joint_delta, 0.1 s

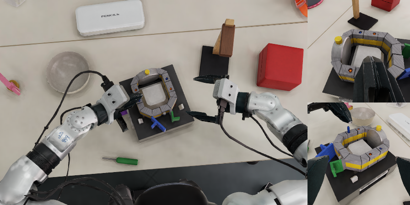R joints -65 -89 77 -7 80 -14 41, 290 -102 152, 33 89 -32, 93 -36 -1, 82. L joints -69 73 -69 -14 -74 9 -16, 310 35 133, 37 -84 -40, -91 -41 1, 0. Camera 93 22 938, 24 -3 -97, -12 -99 0

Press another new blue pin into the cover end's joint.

R500500500500500500500501 L501500501499500499501500
